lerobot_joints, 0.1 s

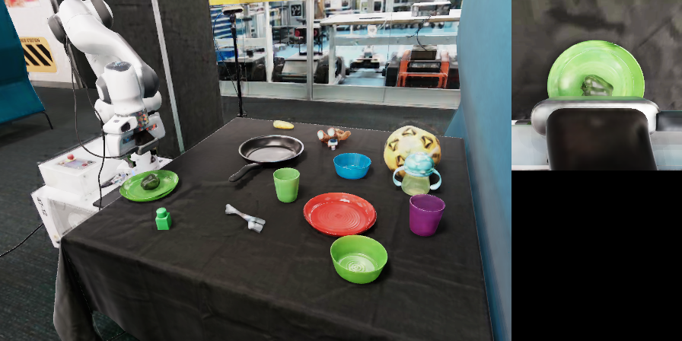R joints -17 -38 -28 -164 -21 130 20, 242 -219 119, 1 0 -100, -3 -100 0, 80. Camera 1008 -912 554, -42 78 -47, 90 44 -7
{"j1.pos": -16.6, "j2.pos": -38.0, "j3.pos": -28.5, "j4.pos": -163.9, "j5.pos": -20.6, "j6.pos": 129.5, "j7.pos": 20.5, "grip.pos": 98}

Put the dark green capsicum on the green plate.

{"j1.pos": -17.3, "j2.pos": -39.4, "j3.pos": -27.2, "j4.pos": -163.0, "j5.pos": -19.7, "j6.pos": 126.6, "j7.pos": 21.1, "grip.pos": 99}
